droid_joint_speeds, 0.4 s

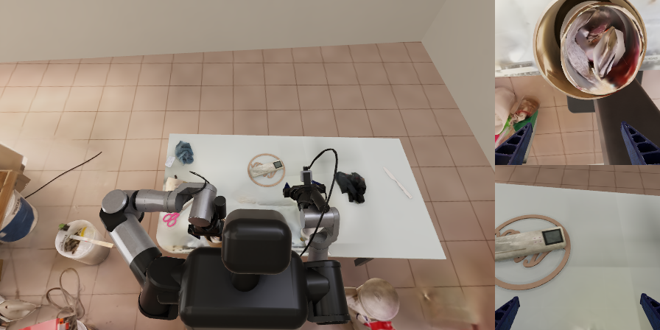R joints -12 -8 -8 -137 -14 87 -93, 445 -229 155, 81 10 -58, 13 -99 1, 103. L joints -72 59 -51 -138 95 100 -4, 201 130 164, -5 0 -100, -4 -100 0, 80. Camera -109 4 1286, 49 -1 -87, 1 -100 2

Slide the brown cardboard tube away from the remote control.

[0.00, 0.00, 0.00, 0.00, 0.00, 0.00, 0.00, 0.00, -0.21, 0.09, -0.29, -0.05, 0.03, -0.25, -0.05, 0.23]
